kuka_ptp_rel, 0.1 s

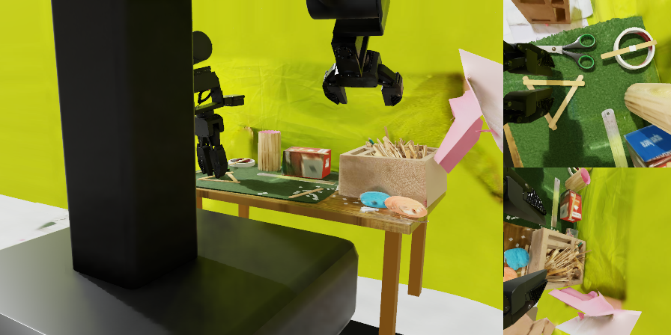R joints 47 -12 2 -118 -8 10 0, 268 -229 218, 80 12 -58, 14 -99 -1, 82. L joints -4 18 -27 -76 30 56 12, 283 197 14, 16 -4 -99, -26 -97 0, 22. Camera -768 -576 310, 83 52 -21, 53 -85 0

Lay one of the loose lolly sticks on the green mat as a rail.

L: PTP_REL {A1 -0.02, A2 0.02, A3 -0.03, A4 -0.03, A5 0.11, A6 0.03, A7 0.03}
L: GRIP(19.0)
